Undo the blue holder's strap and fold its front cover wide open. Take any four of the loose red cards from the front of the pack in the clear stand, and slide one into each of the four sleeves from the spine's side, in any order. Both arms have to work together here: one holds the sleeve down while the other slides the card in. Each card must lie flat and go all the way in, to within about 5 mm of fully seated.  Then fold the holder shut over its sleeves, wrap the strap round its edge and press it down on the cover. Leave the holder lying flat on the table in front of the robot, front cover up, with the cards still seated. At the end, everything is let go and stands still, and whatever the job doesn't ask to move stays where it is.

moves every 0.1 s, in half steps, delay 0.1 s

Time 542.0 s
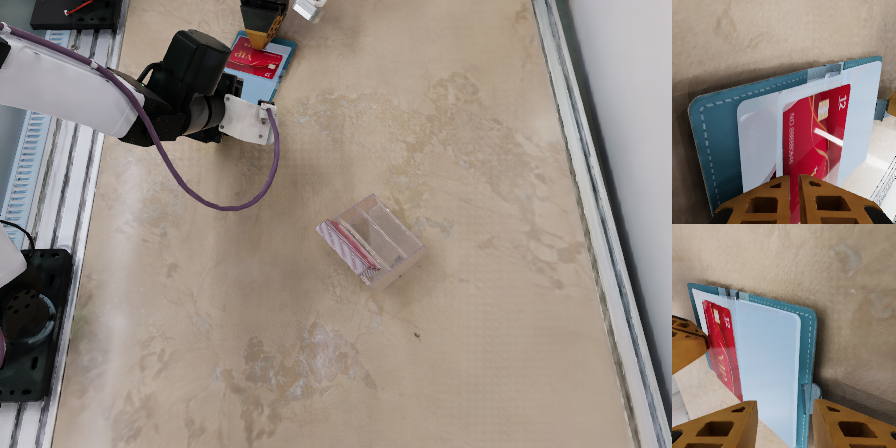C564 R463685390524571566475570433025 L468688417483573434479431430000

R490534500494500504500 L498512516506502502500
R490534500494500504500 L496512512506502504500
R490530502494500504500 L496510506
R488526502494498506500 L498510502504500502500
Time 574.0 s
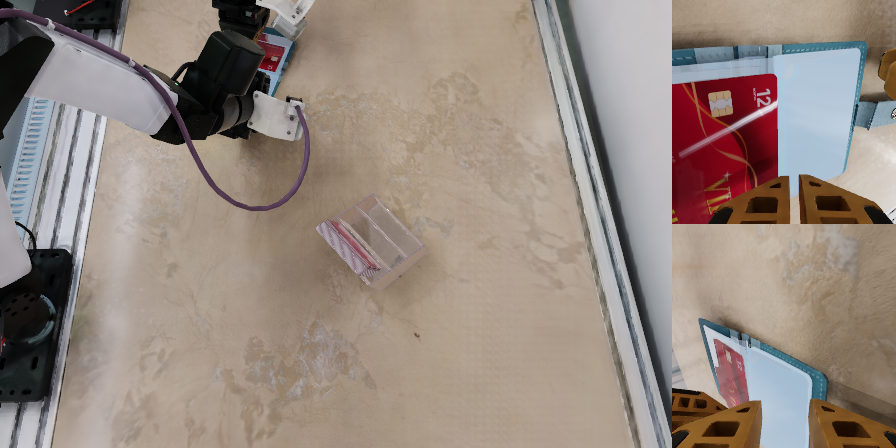C564 R472685393524568569475573436021 L462685409487590459476457413000

R496496496 L508510500506500492500
R496496496 L508510500506500492500
R496496496 L508510500506500492500
R496496496 L506510500506500494500
R496496496 L506510500506500494500
R496496498 L506510500506500494500
R496494498 L506510500506500494500
R498492500 L506510500506500494500
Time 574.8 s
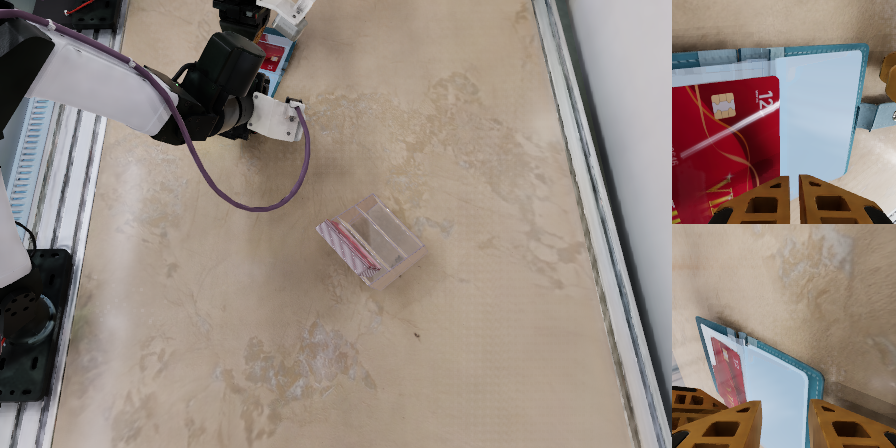C564 R472686393523569569475572436021 L462685409487590459476457413000

R498492500 L506510500506500494500
R498492500 L506508500504500494500
R500492500 L504508502
R500490502 L502504502
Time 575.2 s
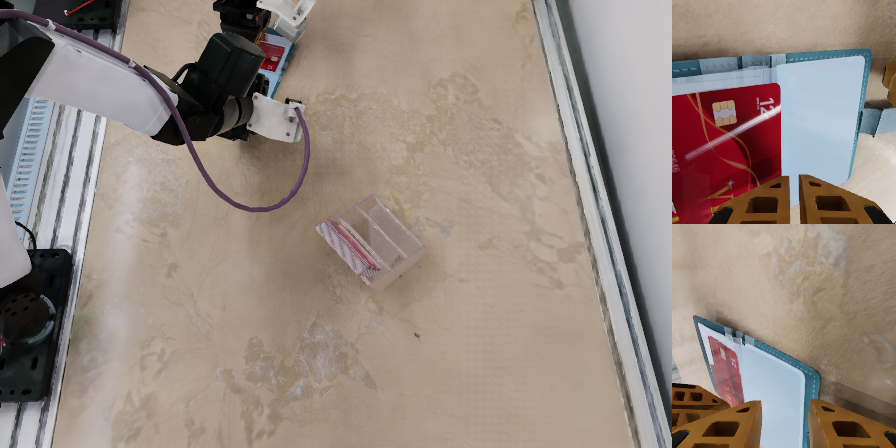C564 R472686393523569568475572435021 L463686409489591461475459412000

R500490502
R500490502
R500490502
R500490502
R500490502
R500492502
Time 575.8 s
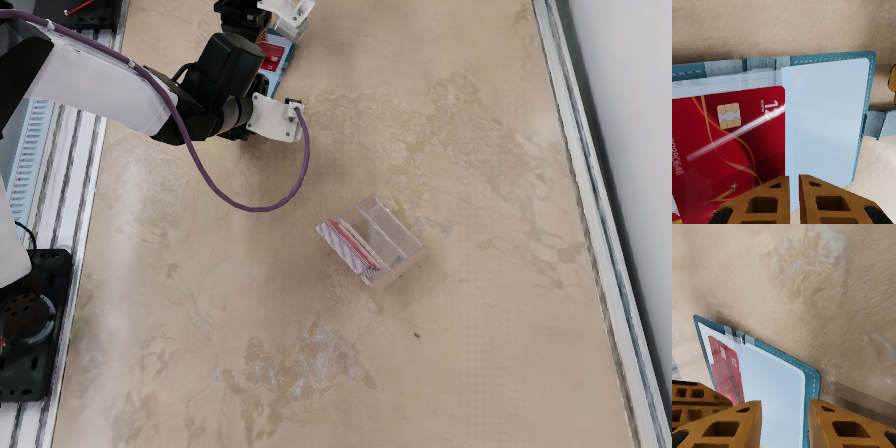C564 R472686393523569569475572436021 L463686409490592461475460412000

R500496500
hold
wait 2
L498512498504498498500
L498520494508498498500
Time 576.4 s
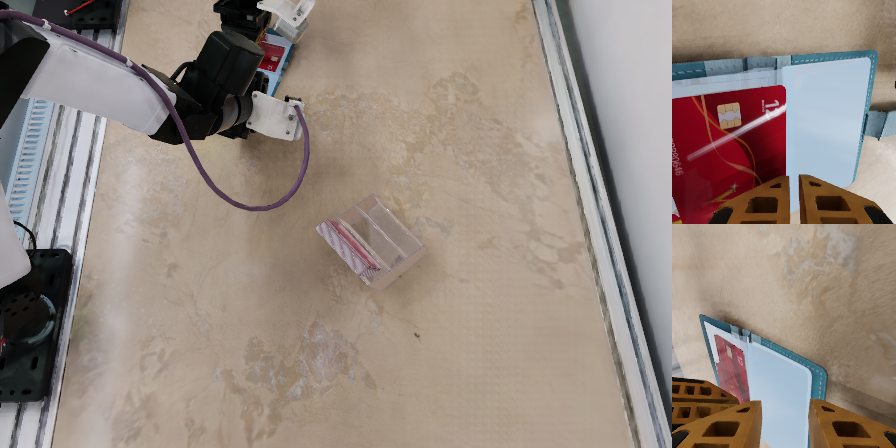C564 R472685393523569569475573436021 L463686409490592461475460412000

L498520496508498498500
L504520496506498498500
L506522502
L504522502
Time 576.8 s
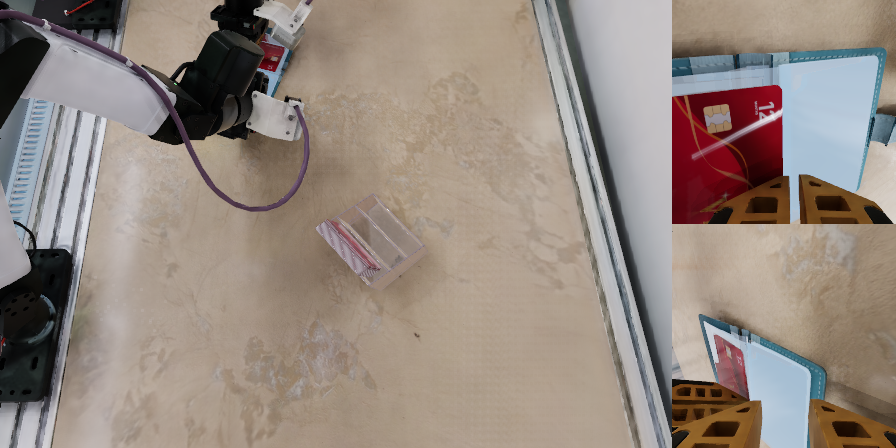C564 R472685393523569569475573436021 L462688409491593464474463411000

L500526502
L498530502
L498530504
L498526504504500504500
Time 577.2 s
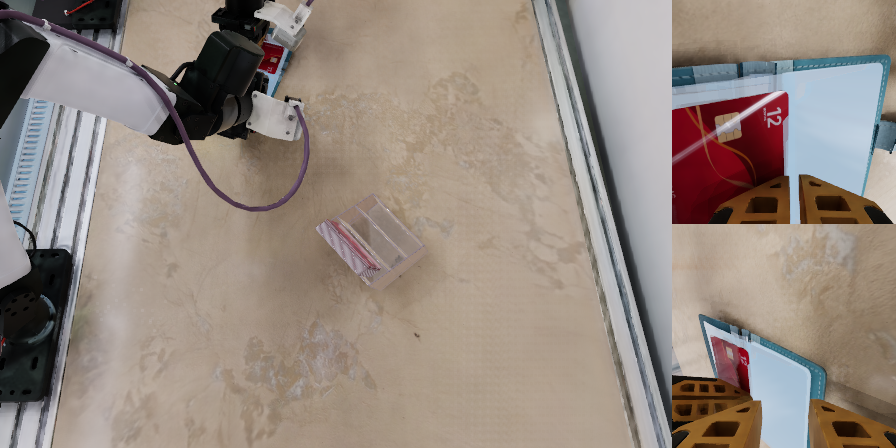C564 R472685393523569569475573436021 L463689408493593464474463411000

L498524504504500506500
L496520502502500506500
L496514502502500506500
L496514502502500506500
L496514502502500506500
L496514502502500506500
L496514502
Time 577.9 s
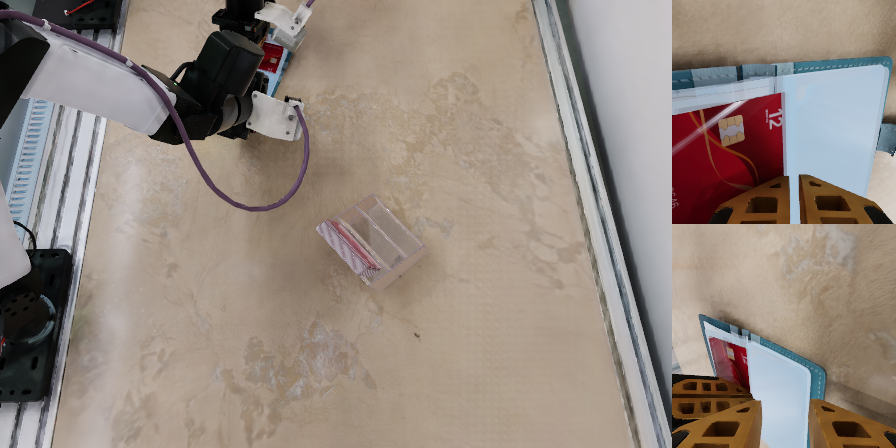C564 R472685393523569569475573436021 L463689408493593464474463411000

L496514502
L498514502
L498512502
L498512502
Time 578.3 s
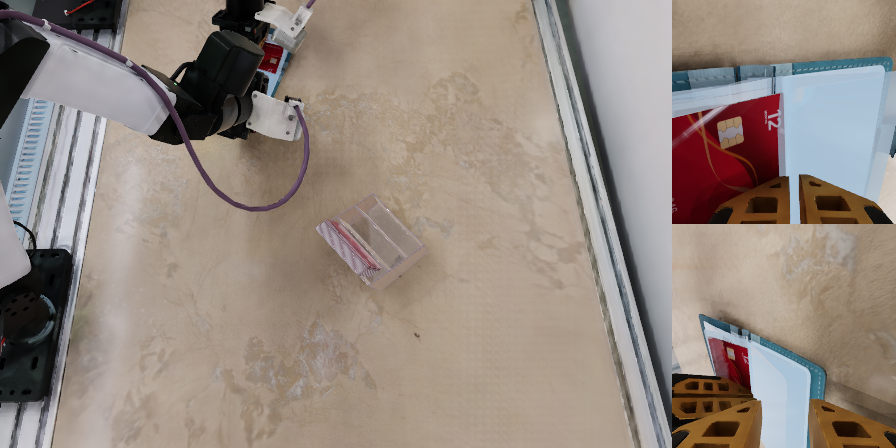C564 R472685393523569569475573436021 L463690408493593463474463411000

L498512502
L498512502
L498512502
L498512504
L500512504
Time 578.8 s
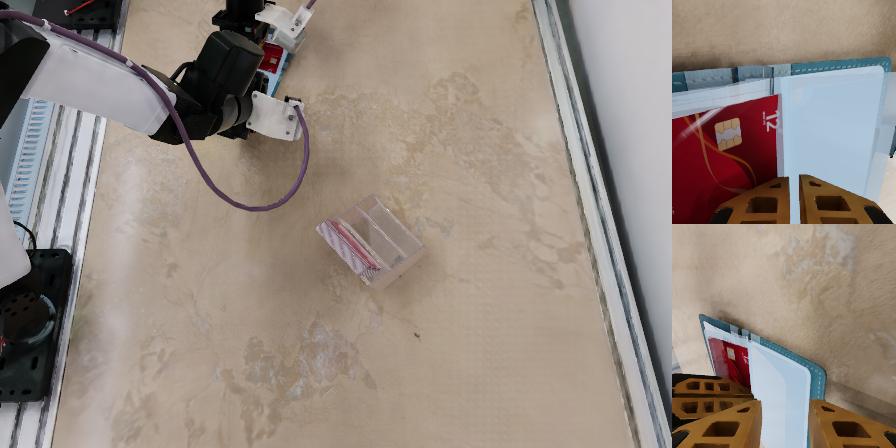C564 R472685393523569569475573436021 L463690408492593463474462411000

L500510504
R502498508500502498500 L500510504
R504498514 L500510504
R506498516502504498500 L500510504
R508498518 L500510504
R506498524 L500510504
R506498524 L500510504
R506498522 L500510504
R508498516502504498500 L498510506
R506500512500502500500 L500510504
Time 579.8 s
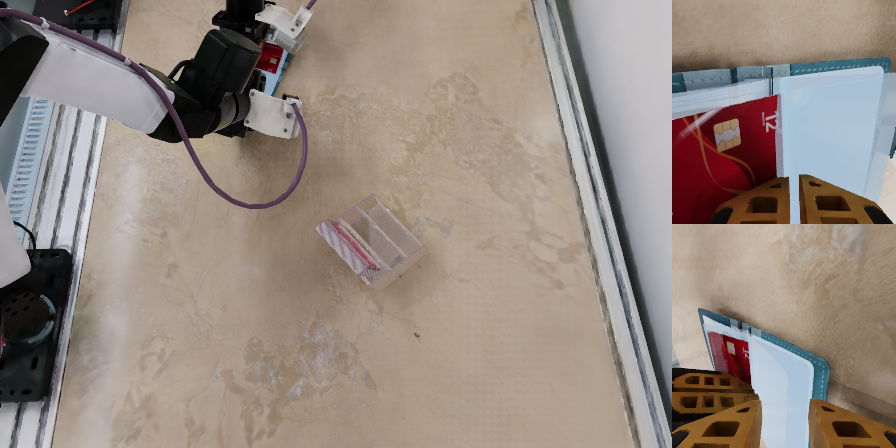C564 R471685393522569569476573436021 L463690408492593463474462411000

R506500512 L500510504
R506500512 L500510504
R506500512 L500510506
R508500512 L500510504
R508500512 L500510504
R506500512 L500510504
R506500512 L500510506
R506500512 L500510506
R506500512 L500510506
R506500512 L500510504
R506502510 L500510504
R504506506 L500510506
R502512500 L500510504
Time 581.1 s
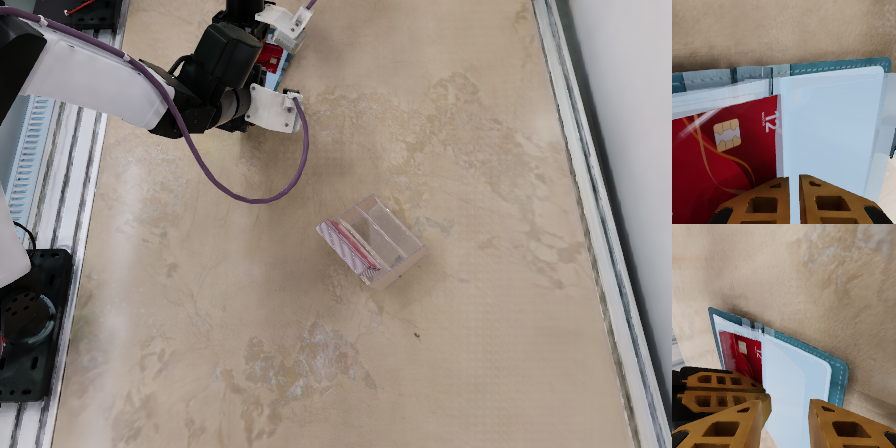C564 R471683395522567570477574437021 L463690408492593463474462411000

R502514498 L500510506
R502514498 L498510506
R502514498 L500510504
R502514498 L500510506
R502512498 L498510506
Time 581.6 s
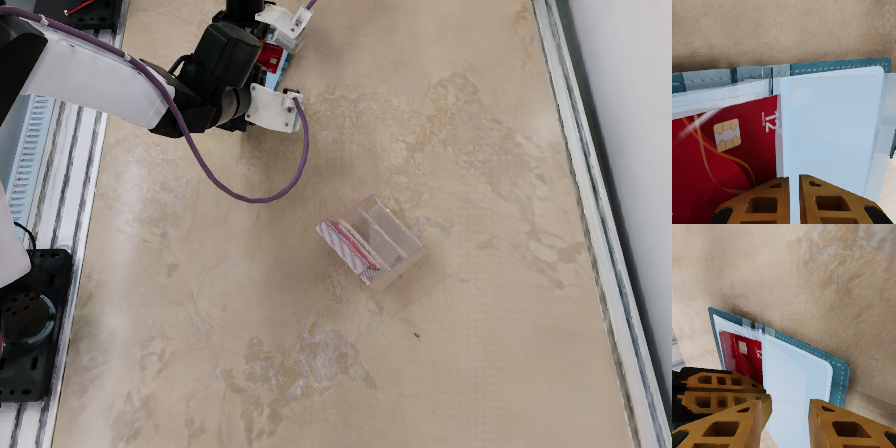C564 R471684395522568570476573436021 L463690408492593463474462411000

R504506500 L500510504
R504500500 L500510504
L500510504
L500510506
L500510506
R490498508500498498500 L498510506
R480498516500494498500 L500510504
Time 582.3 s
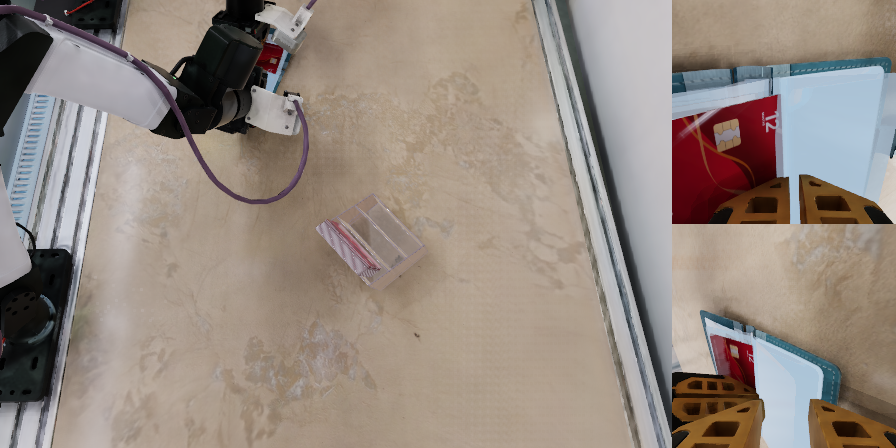C564 R471685395522569569475573436021 L463690408492593463474462411000

R480498516 L500510504
R482496516502494500500 L500510506
R486496514 L500510506
R486494514502496498500 L500510506
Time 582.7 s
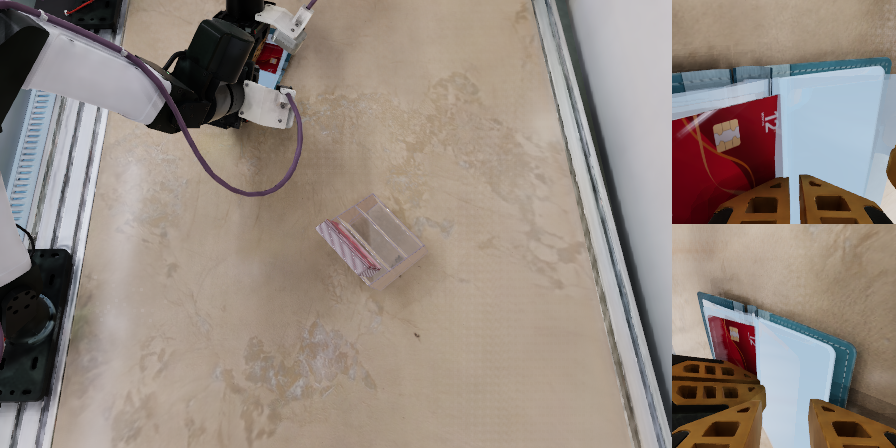C564 R468685398520569570478573435021 L463690408492592463474462411000

R486494514502494498500 L500510506
R490492514502496498500 L500510506
R494490514504496498500 L500510506
R494488516504496496500 L500510506
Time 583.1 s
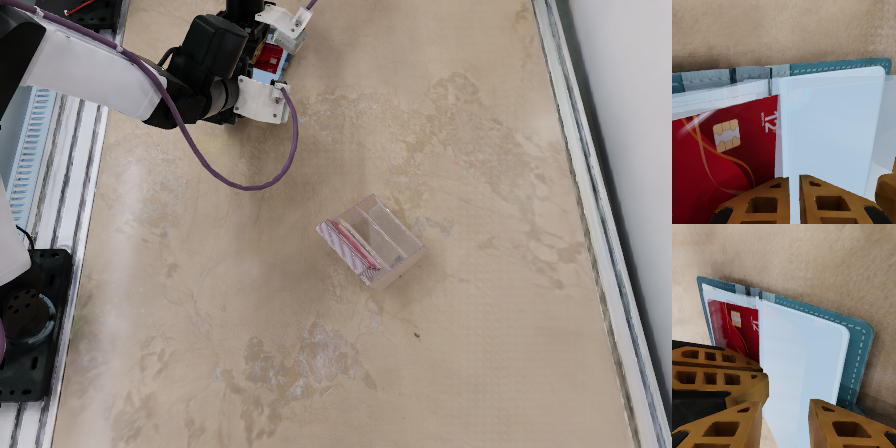C564 R465685399519569570479573435021 L463690408492592463474462411000

R496490512 L500510506
R498490510 L500510506
R498490510 L500510506
R500490508 L500510506
